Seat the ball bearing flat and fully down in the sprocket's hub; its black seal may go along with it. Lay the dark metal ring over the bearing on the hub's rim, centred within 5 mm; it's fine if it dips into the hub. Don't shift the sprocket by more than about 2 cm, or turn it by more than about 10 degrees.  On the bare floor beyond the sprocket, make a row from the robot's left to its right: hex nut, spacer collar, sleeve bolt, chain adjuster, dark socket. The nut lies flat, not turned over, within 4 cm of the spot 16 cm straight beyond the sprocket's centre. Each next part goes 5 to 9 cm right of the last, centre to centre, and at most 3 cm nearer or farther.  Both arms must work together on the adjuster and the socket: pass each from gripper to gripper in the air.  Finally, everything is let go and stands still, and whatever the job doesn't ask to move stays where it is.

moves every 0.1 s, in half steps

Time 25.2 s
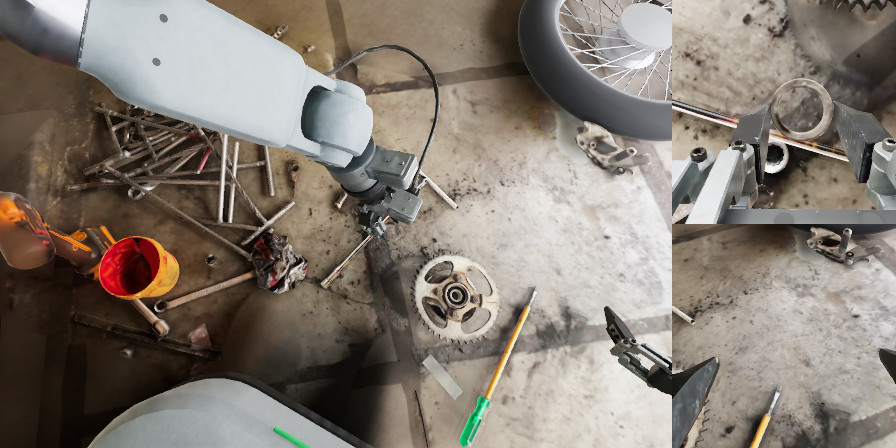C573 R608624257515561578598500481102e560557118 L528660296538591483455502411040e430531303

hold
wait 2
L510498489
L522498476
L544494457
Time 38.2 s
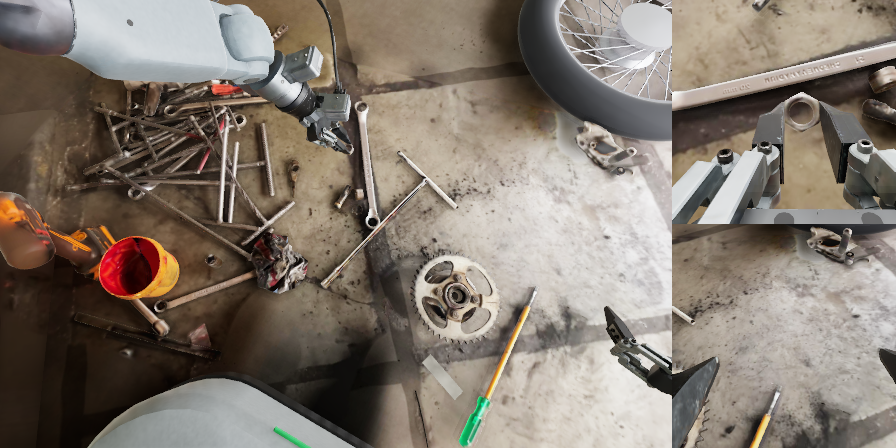C573 R608624257515561578598500481102e560557118 L508663344556583493487501401023e425535299

L556500465
L566500456
L567500458
L567498458
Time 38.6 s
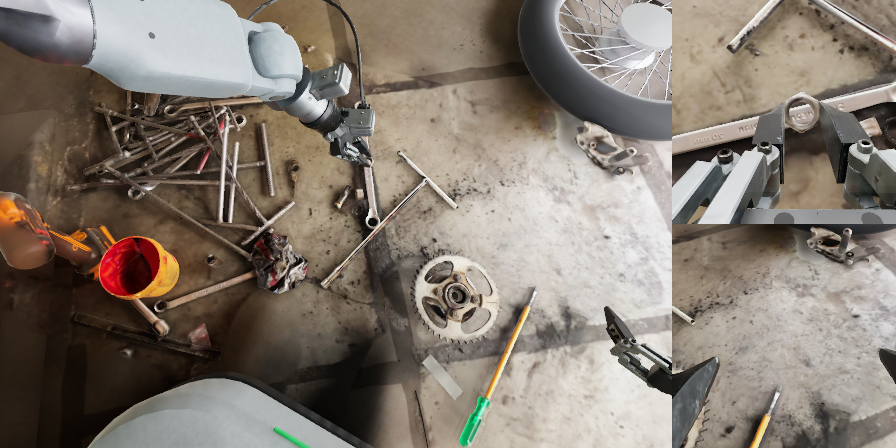C573 R608624257515561578598500481102e560557118 L519664337556583493486501401023e427536299

L567500458
L568500455e516520492
L549498468e510518493
L547498469
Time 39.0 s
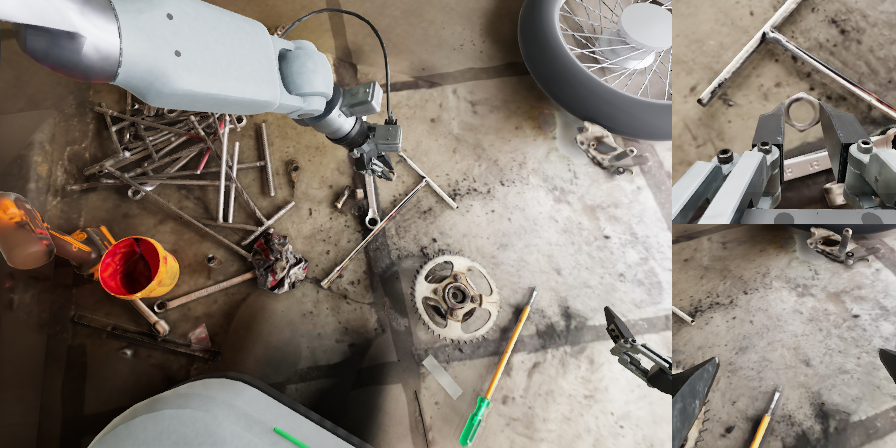C573 R608624257515561578598500481102e560557118 L530664329556583493486501401023e431539299

L554502468
L568502453
L550500466
L544500471
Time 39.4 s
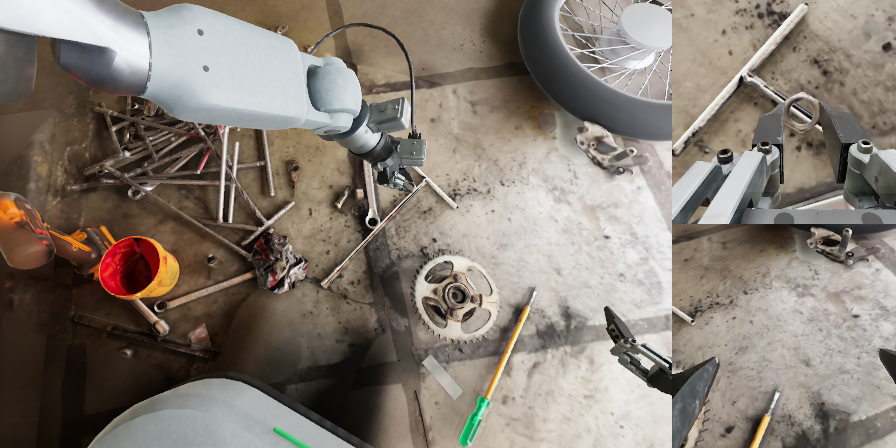C573 R608624257515561578598500481102e560557118 L540664323556582492485501401023e435541298

L552502469
L568500453
L548500467e521520488
L544502471e520522486
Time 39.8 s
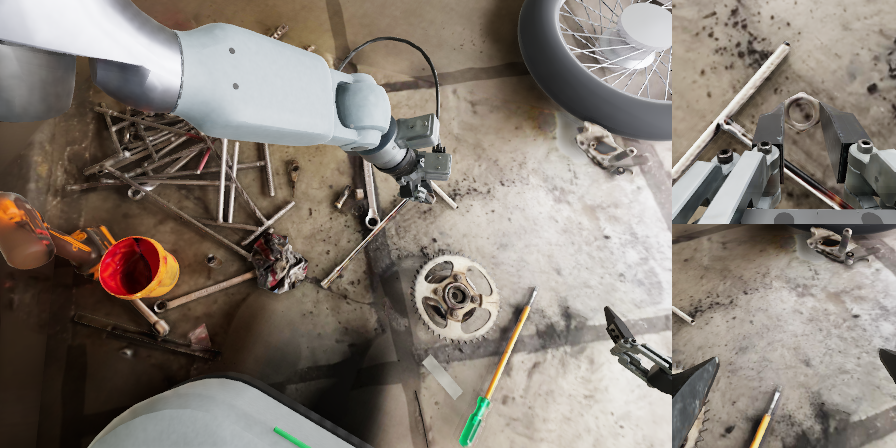C573 R608624257515561578598500481102e560557118 L550665316556583493486501401023e441544297

L551504467
L568500455
L545500473
L541512479
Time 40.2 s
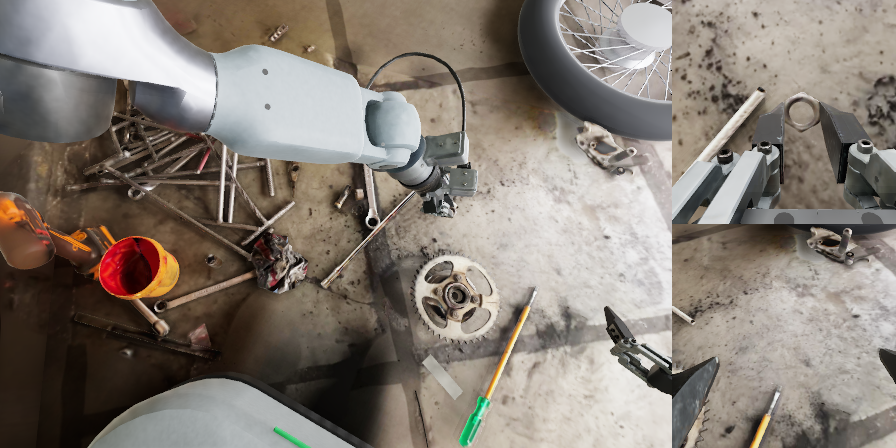C573 R608624257515561578598500481102e560557118 L561665309556582492485501401023e447548294

L545522477
L550520466
L536516479
L518524496
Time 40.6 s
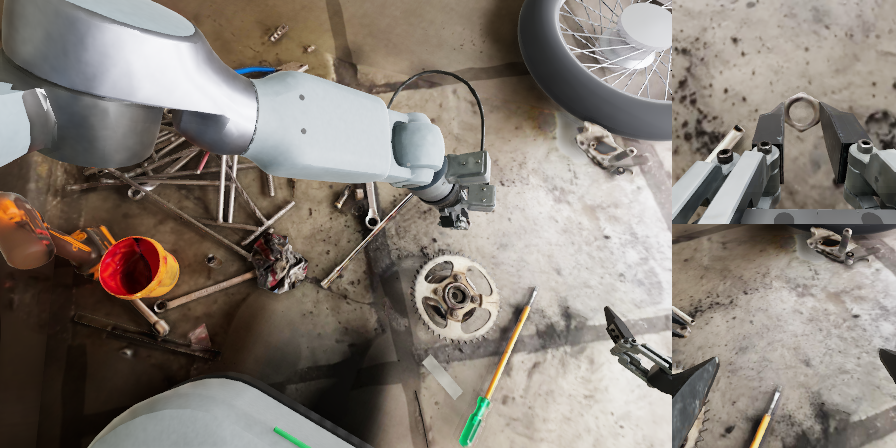C573 R608624257515561578598500481102e560557118 L569669303556582492485501401023e455551291

L509530500e520522477
L504530500e516522477
L506524499
L507516501
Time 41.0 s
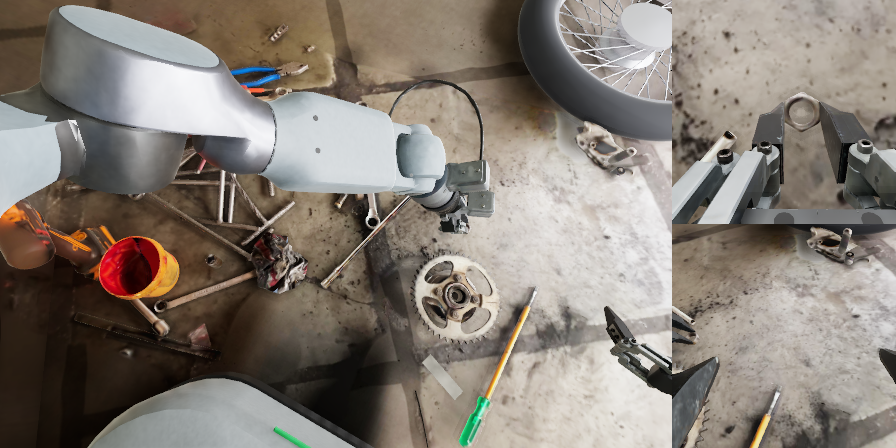C573 R608624257515561578598500481102e560557118 L570674302556582493486501401023e458554287

L503514501
L501514502
L501516502
L501516502
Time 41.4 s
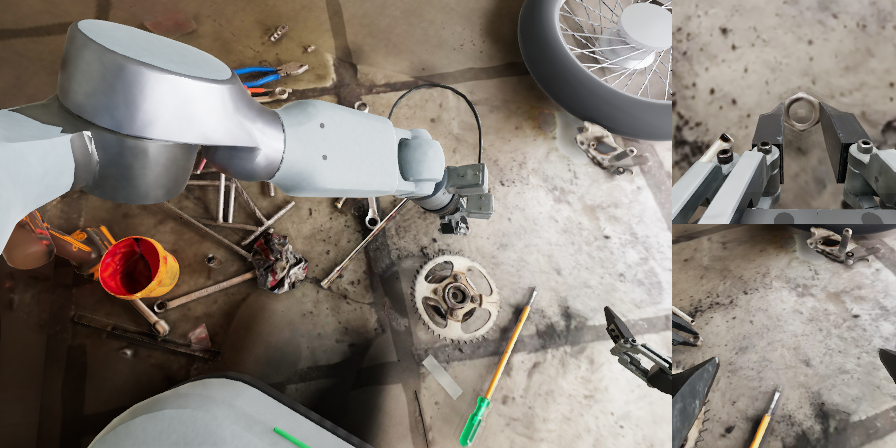C573 R608624257515561578598500481102e560557118 L571676302556582493486501401023e460556286

L498514501
L498508501501500502517
L498504501501500502517
L500502500502500499515
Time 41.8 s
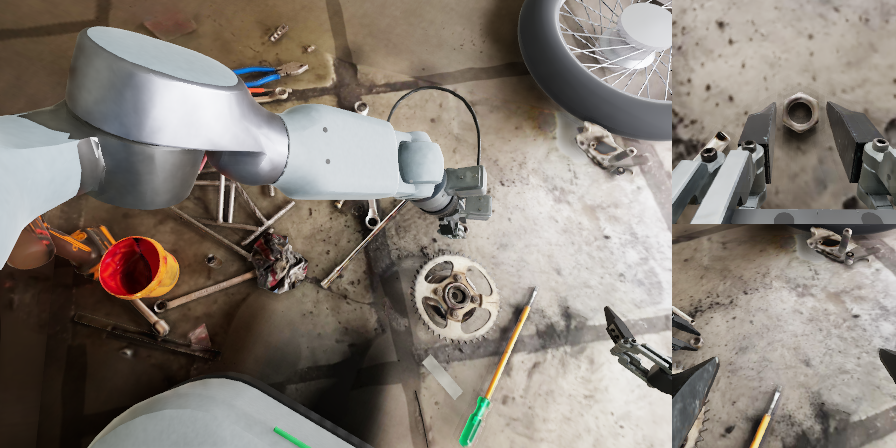C573 R608624257515561578598500481102e560557118 L571678302556583493486501401035e461556285

L499500503502500499505
hold
hold
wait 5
L500480500
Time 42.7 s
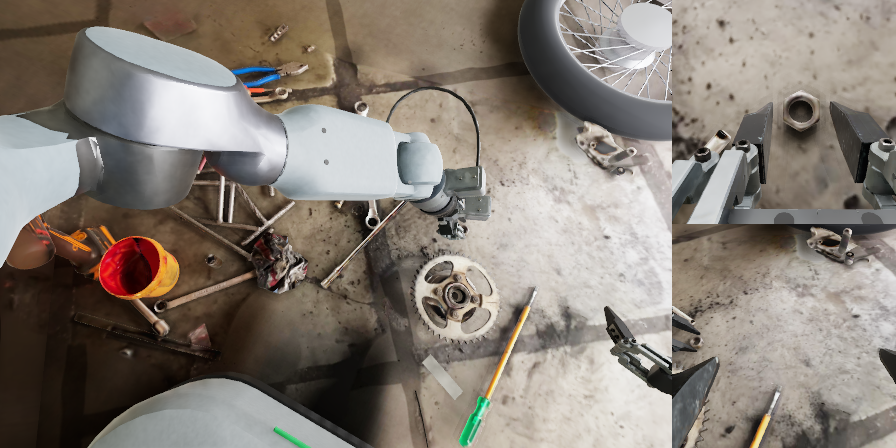C573 R608624257515561578598500481102e560557118 L570677302556583494486502401038e459556286

L500460500
L479438507499496498495
L459428512499494498495
L442450518499492498500
